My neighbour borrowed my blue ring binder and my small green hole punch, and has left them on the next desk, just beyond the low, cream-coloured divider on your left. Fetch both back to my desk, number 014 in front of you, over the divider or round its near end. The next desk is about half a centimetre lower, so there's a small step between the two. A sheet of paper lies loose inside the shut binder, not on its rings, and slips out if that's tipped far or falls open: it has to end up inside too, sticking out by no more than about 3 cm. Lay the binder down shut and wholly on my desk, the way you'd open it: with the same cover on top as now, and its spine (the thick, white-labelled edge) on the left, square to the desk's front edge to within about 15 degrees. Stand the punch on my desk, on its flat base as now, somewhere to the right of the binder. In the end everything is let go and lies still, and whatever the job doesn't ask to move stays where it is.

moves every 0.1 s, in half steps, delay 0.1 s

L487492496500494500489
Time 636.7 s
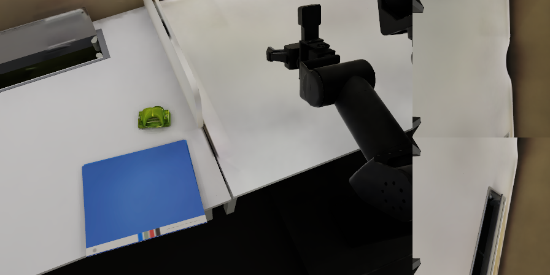C565 R682676453453557567580496560107e717618335 L551678402484558580598500520107e581616280

L473482492503490499489
L447464483507482498491e485480483
L424450476511476497500e482472478
L401436469513474498500
L387430465516468497500
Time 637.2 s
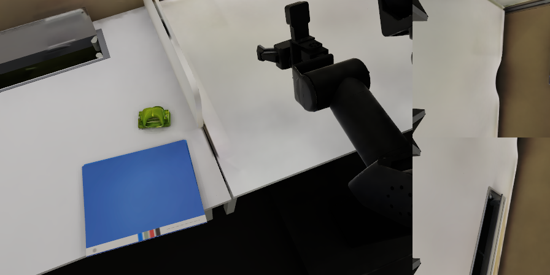C565 R682676453453557567580496560107e717618335 L539670399474554580594495534095e580613278

L379426464513462500500e500488492
L377424463509460499500e481496494
L380426462501460498500
L377426459497454497500
L377430457498450493500
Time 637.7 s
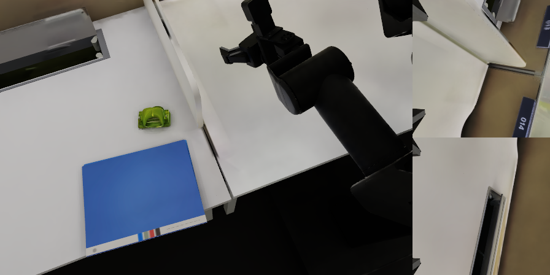C565 R682676453453557567580496560107e717618335 L510653388449552569575488565095e579613278

L376438453497446489500e425542533
L378458449498448480500e398526525
L380482448498454474500
L386500449499456470500
L395514454500458466500
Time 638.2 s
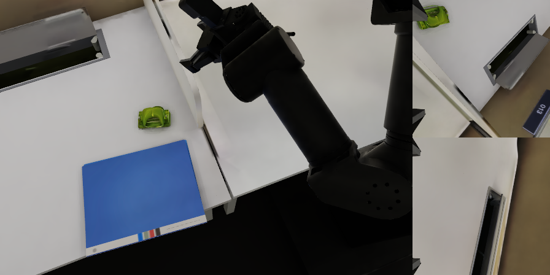C565 R682676453453557567580496560107e717618335 L481646374437568539535480592095e562622287

L408534460497462461500e402486524
L417548465495466456500e399472521
L438570472485476453500
L453584477479482454500
L469580484477492461500
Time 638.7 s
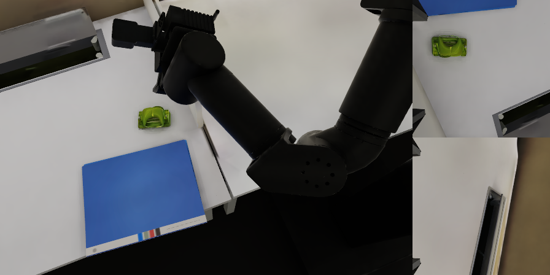C565 R682676453453557567580496560107e717618335 L462660364461591516498482598095e538618294

L478570489474498471500e411432522
L481546494478500483500e427432513
L483530486480502491500
L492514491490500497500
L496502499
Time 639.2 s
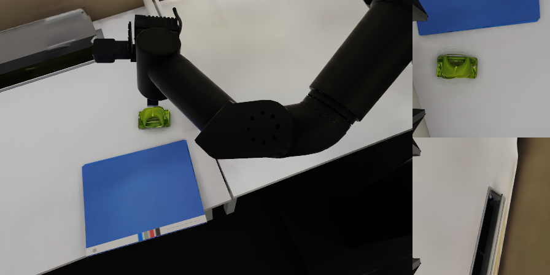C565 R682676453453557567580496560107e717618335 L458673362479598498493500600095e522607299

Le496492499
Le496492499
hold
hold
hold
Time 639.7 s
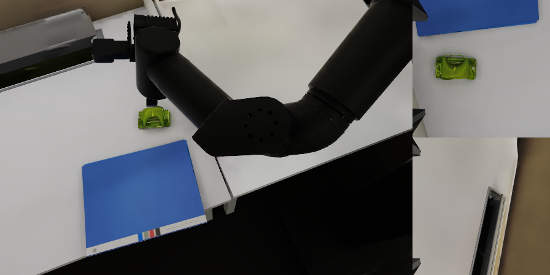C565 R682676453453557567580496560107e717618335 L457673362479598498493501600095e520606300

L497518501
L496534501501500498500
L490564499499502496500
L483586501e476492528
L482608498499502496500e472500543
L478620495
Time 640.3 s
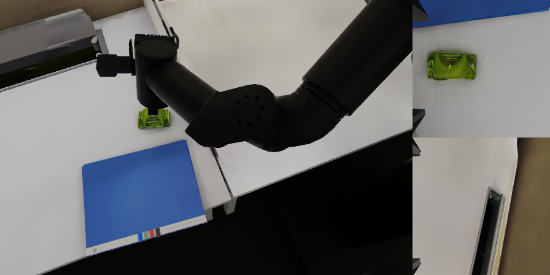C565 R682676453453557567580496560107e717618335 L455689362481598499495500600095e518606304

L482602498499500497495
L484578505499500497495
L485552508500500500494
L491536508
L494516506502500501460
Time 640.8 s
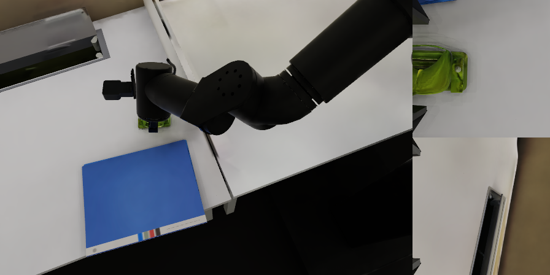C565 R682676453453557567580496560107e717618335 L452710361482598498495501600090e515611316

L499504504501500498460
L497498501500500500460
L496498499500500500460
L498498499500500500460
L498498499500500500460
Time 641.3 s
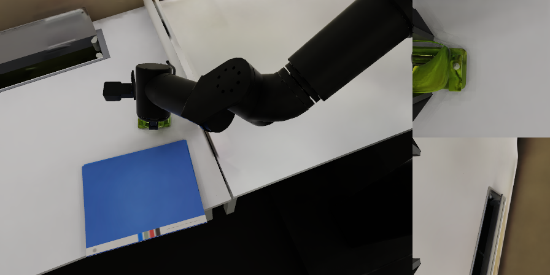C565 R682676453453557567580496560107e717618335 L451712362483599498496501600059e514612318

L498498499500500500460
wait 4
L500486500
L499470502
L501442496506508502490
L507420492512514502490
L524418449512520502490
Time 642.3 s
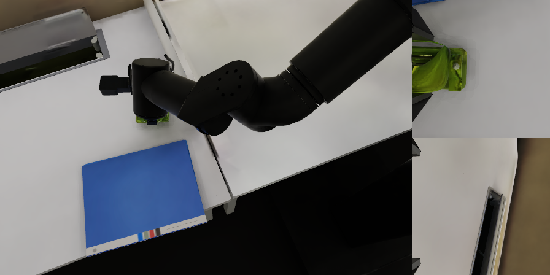C565 R682676453453557567580496560107e717618335 L452703363483599503498496600059e515608312

L544428413513522500490
L564446384504520499490
L574456377500518500490
L593466391496520501490
L602470402491520501490
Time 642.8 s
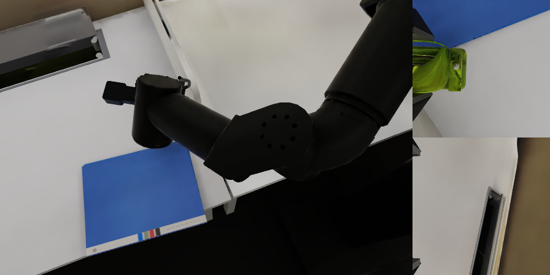C565 R682676453453557567580496560107e717618335 L465686343484598515518488598059e527597287

L622482433487524500490
L630492455485528502490
L638502489487532500490
L638510508490532499490
L636516534493534496490
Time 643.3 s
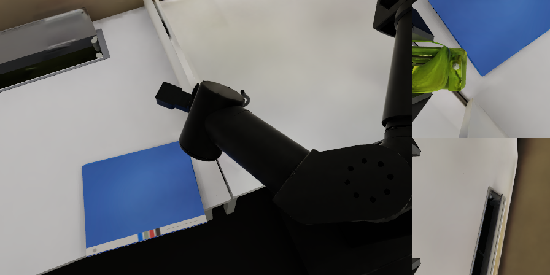C565 R682676453453557567580496560107e717618335 L496684332485599508542499591059e546593273

L632518548495532496490
L627516563499532496490
L624516573504530495490
L617512581508530496490
L618510585510530495490
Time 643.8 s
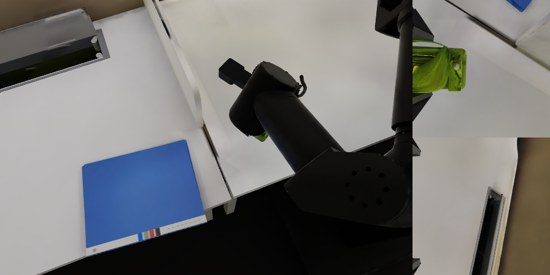C565 R682676453453557567580496560107e717618335 L528688346490599508566501575059e551597273

L614508590510528495490
L611506594512528495490
L609502599514530496490
L610500597514530494490
L609500599514530494490
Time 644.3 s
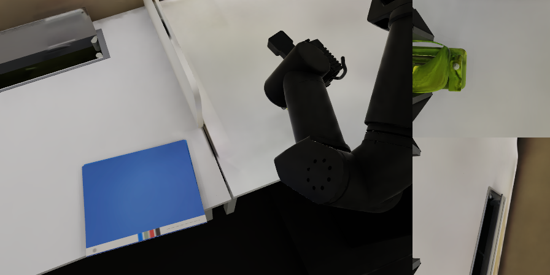C565 R682676453453557567580496560107e717618335 L555691367497598517583493556059e549611282

L609502599513532493490
L609502599513534493490
L607502601514534496490
L610502597514536496490
L612502596511536497490
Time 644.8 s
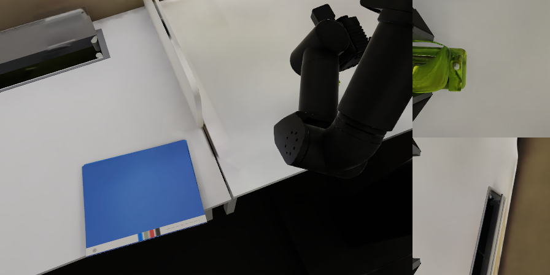C565 R682676453453557567580496560107e717618335 L583692389507596525595485528059e550630303

L610502596509538499490e541564624
L612502596508542500490
L613508594505546506490
L612514590501548511490
L585524569497542518490e527504653
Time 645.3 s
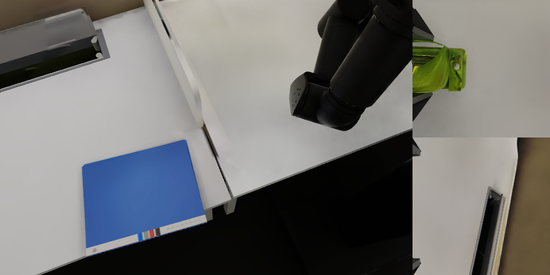C565 R682676453453557567580496560107e717618335 L611696409514596524599487490059e560644333

L558532550492536527490e519490638
L525546529493524521490
L514548517499512510490
L499540504500504506490
L504528501e473490525
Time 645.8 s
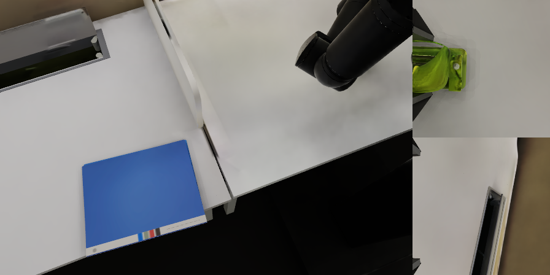C565 R682676453453557567580496560107e717618335 L621707417505599516595501469059e564643357

L503514503e474490521
L492504504
L501498504
L501498503
L503498503
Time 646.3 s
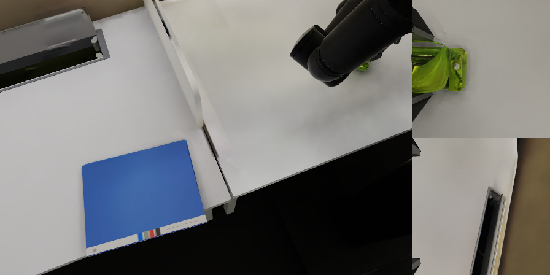C565 R682676453453557567580496560107e717618335 L621710417504599516595501469059e561642360

L504498501
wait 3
L502498501500500500528
L500498500500500500528
L500500500500500500524
L498502499500500500508
hold
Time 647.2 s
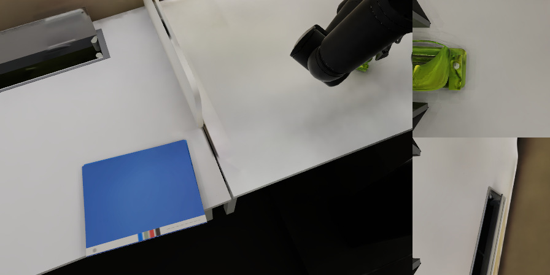C565 R682676453453557567580496560107e717618335 L621710417504599517595501469085e561642360

hold
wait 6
L501486498
L499470496
L497446491502496494495
L494430486505492491495e456494486
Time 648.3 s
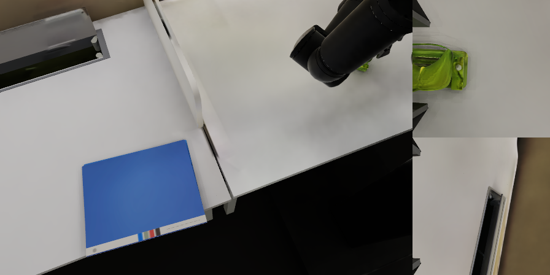C565 R682676453453557567580496560107e717618335 L621705417505598517595501469085e560642358

L482436478512480481494e429494446
L466446475519468472500
L453460456513458471500
L447470441508454473500
L441482433503452476500
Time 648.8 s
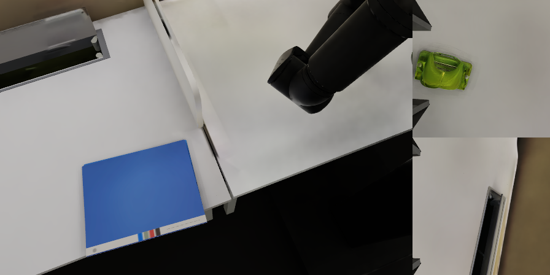C565 R682676453453557567580496560107e717618335 L614690412518593533598482495079e546639338

L437490426500450475500
L429500419498450479500
L425508411496450480500
L420516400493450481500
L415520391495448484500e481386381
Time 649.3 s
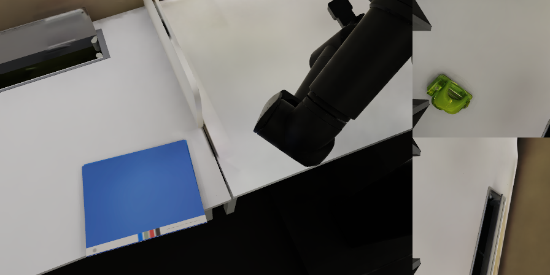C565 R682676453453557567580496560107e717618335 L596687397520587546584461538079e535623305

L416524381494450486500e487378395
L417528371492454485500
L417526369495456488500
L418528367497458491500
L421524366499458491500
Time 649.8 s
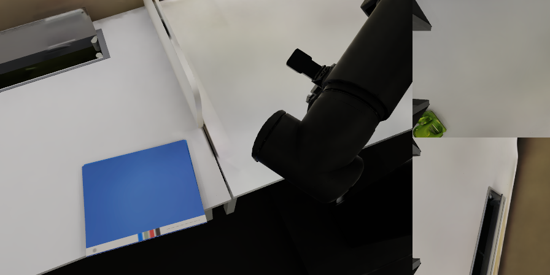C565 R682676453453557567580496560107e717618335 L573690373509583555553449567079e531596283

L418520367500458494500e526414456
L420516368504458495500e544426455
L417512371507456498500
L416510373508456500500
L418508376510456503500
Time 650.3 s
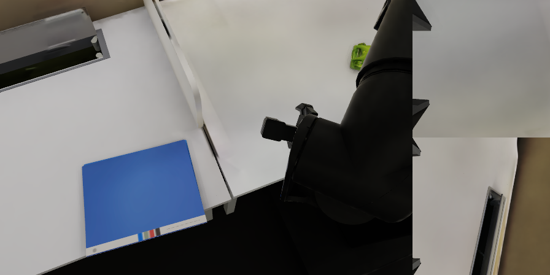C565 R682676453453557567580496560107e717618335 L552693344491577563521439577079e539578273

L418508376513454506500
L419508378517452507500
L423512379518452508500e586510475
L423514384520450510500e584526478
L424516388521448513500
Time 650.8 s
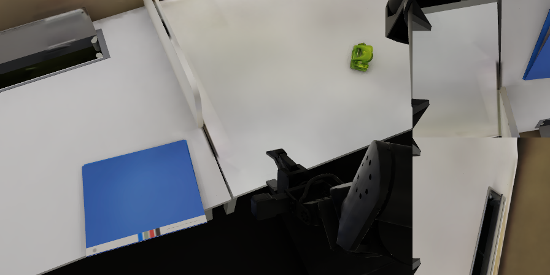C565 R682676453453557567580496560107e717618335 L531694314460565565492427568079e555576267

L430520396523450514500
L435522408523452514500
L438524418525452514500
L441524433526452517500
L445524443528454517500
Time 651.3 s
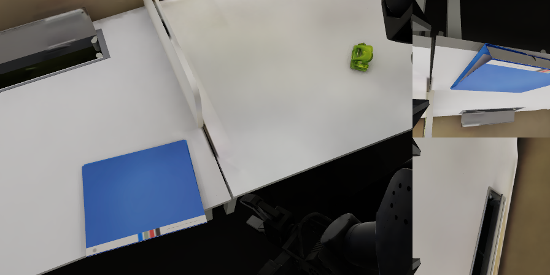C565 R682676453453557567580496560107e717618335 L515698288427545551477413543079e569590267

L447524460530456518500
L451524470529456520500
L461522490526464517500
L470520501523470514500
L480512504516480509500
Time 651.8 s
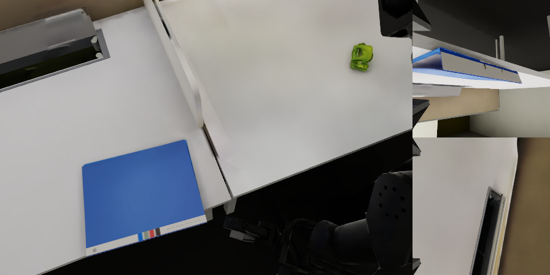C565 R682676453453557567580496560107e717618335 L503703279407522528481403512079e574608275

L487510507511488506500
L494504500505494504500e489510507
Le489502501
hold
hold
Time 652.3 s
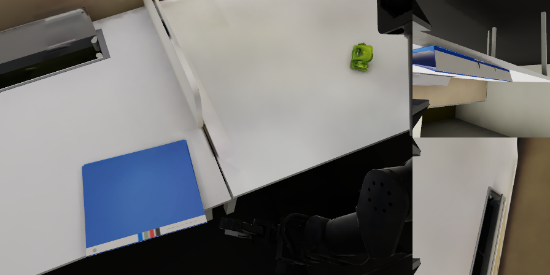C565 R682676453453557567580496560107e717618335 L501705280404516523484401504079e573613278

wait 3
L488504505
L476508509
L455514517
L439516521
L436512524
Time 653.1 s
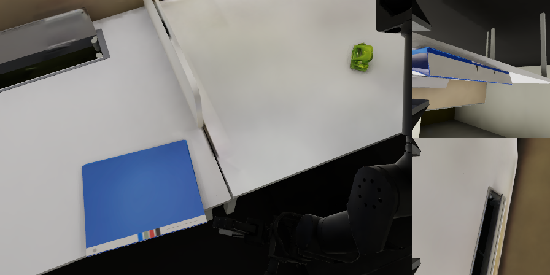C565 R682676453453557567580496560107e717618335 L495707282404517522484401505079e570616280

L439510521
L453506515502500501495
L462504513502500501495
L481502507500500500460
L492500504500500500460
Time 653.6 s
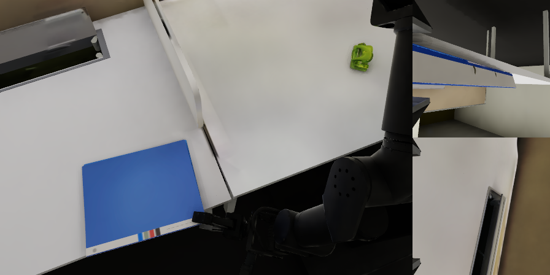C565 R682676453453557567580496560107e717618335 L484709285404516522484401504070e564620284

L499500502500500500460
L499500502500500500460
L499500502500502500460
L499500504500502500460
hold
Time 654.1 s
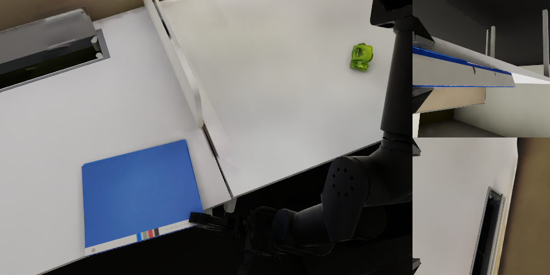C565 R682676453453557567580496560107e717618335 L483709285404516522484401504045e564620284

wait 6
L514500494
L524500489
L536502478
L542502473
L540502473
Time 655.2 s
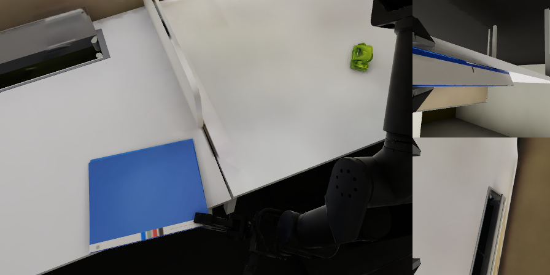C565 R682676453453557567580496560107e717618335 L487709284404515523485401504043e565620284

L532500477
L518500483501498498460
L508500488501498498460
L505500491500498500460
L505500491
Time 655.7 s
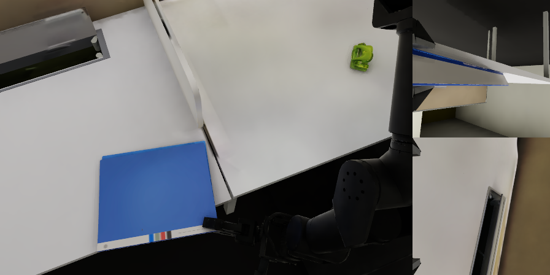C565 R682676453453557567580496560107e717618335 L492709282404516523485401503041e567619283

L505500491
L502500492
L502500494
hold
hold
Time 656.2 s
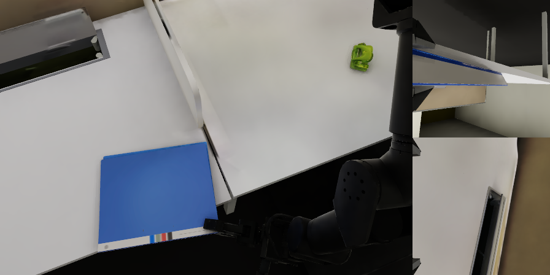C565 R682676453453557567580496560107e717618335 L492709281404516522484401504041e567619283

hold
L501500498500500500535
L501500498498500499535
L498498499500500500531
L497496501500500500512
hold
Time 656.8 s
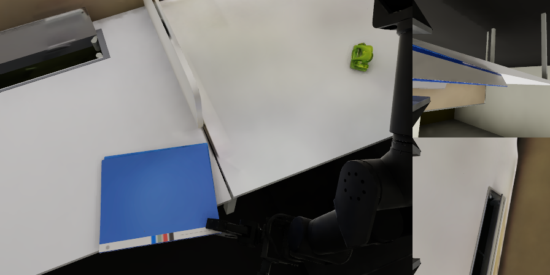C565 R682676453453557567580496560107e717618335 L493710281404517522484401503074e568619283

hold
hold
hold
L494500513501506503500
L488502526505510506500
L485504533504512508500
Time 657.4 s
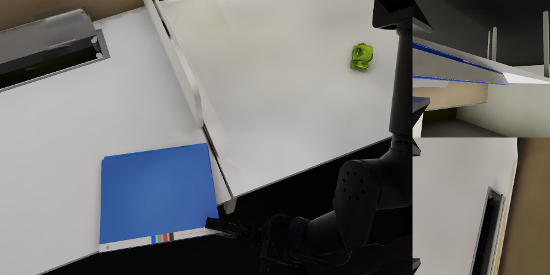C565 R682676453453557567580496560107e717618335 L492709282404515524485401504075e567619283

L487506536505512506500
L493504523503506503460
L496502511502502501460
L501502504500502500460
L501502504500502500460
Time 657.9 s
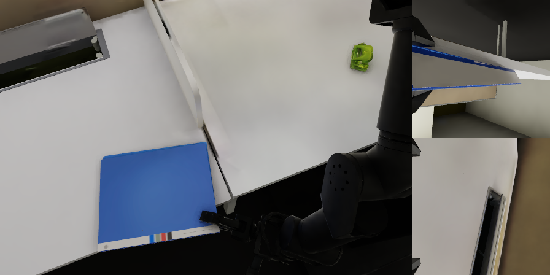C565 R682676453453557567580496560107e717618335 L490709286405511530489401502042e564623287

L501502504502500501463
L500502506502500501463
L501502504500500500463
hold
hold
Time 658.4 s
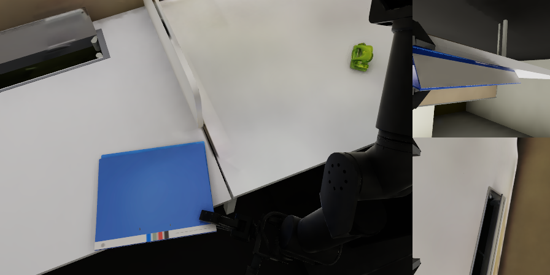C565 R682676453453557567580496560107e717618335 L490709287405511530489401502038e564623287

hold
hold
L502488501501500503490
L500476500503500505490
L499462496503500509490
L498452493505500512490
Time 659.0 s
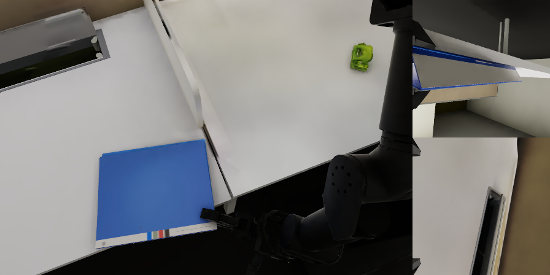C565 R682676453453557567580496560107e717618335 L490707288405509531491400501037e565622285

L498458493503500511490
L496464492503498509490
L495478494502498507490
L495486494
L495492494
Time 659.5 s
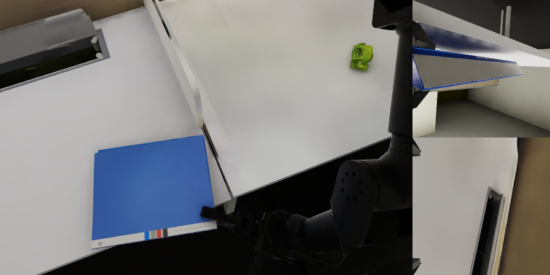C565 R682676453453557567580496560107e717618335 L490700287405503531497400498036e566618282

L495492494
L495492496
L495492496
L497494497
hold
hold
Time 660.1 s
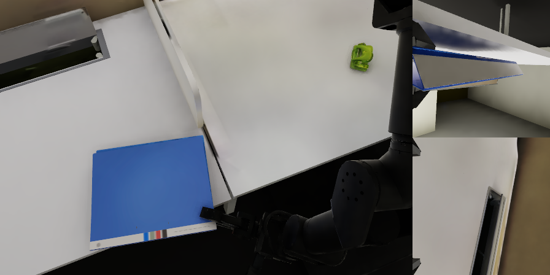C565 R682676453453557567580496560107e717618335 L490700287405502531498400498036e566617281

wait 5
L508488496498504499490
L513474493497510501490
L526448483495516503490
L535428475493518502490
L542406465496516499490
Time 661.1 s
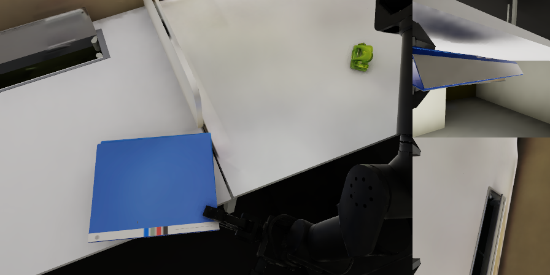C565 R682676453453557567580496560107e717618335 L493692286408500539500400500036e567610277

L544390461499514497490
L542382467499510496490
L540380473499508496490
L547382485499508497490
L552382493498508499490
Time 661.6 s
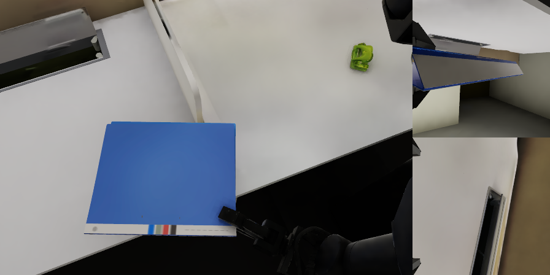C565 R682676453453557567580496560107e717618335 L503664280412501548499400499036e571582266

L563392512498510499490
L572400525496514501490
L580420546496522501490
L584434558496528501490
L585456577499534497490e486442512
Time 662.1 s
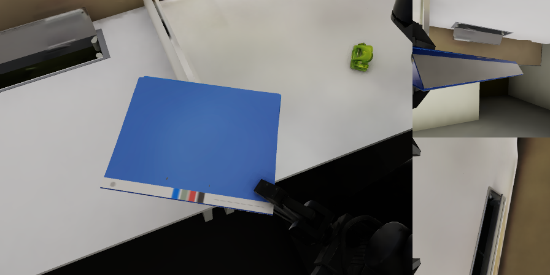C565 R682676453453557567580496560107e717618335 L520639289421501561500400501036e577556266

L580470584499540497490e474456511
L571488594501546496490
L564496591501544496490
L556514595501544496490
L550528595501546498490
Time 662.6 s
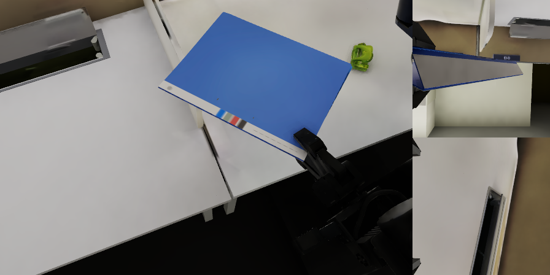C565 R682676453453557567580496560107e717618335 L539634312450502587499400502036e571550267

L538552598502542501490
L530568598502536501490
L521586586502526501490
L512600575501516503490
L511608566504512501490
